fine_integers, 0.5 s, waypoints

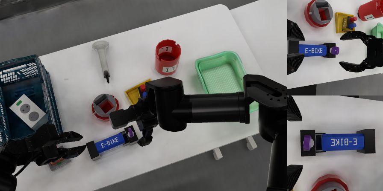R 409 -93 77, 0 27 -96, 100 2 1, 83. L 409 100 159, 5 -70 -72, -100 -7 0, 25. Camera 129 -21 1166, 34 -12 -93, -34 -94 0
40908,-9277,7716,-20549,-21024,-2919,8338,40917,10020,15854,18405,-17153,7509,2546

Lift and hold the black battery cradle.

41013,-7738,2656,-20257,-21269,-2688,8417,40931,10006,15861,18419,-17151,7511,2612
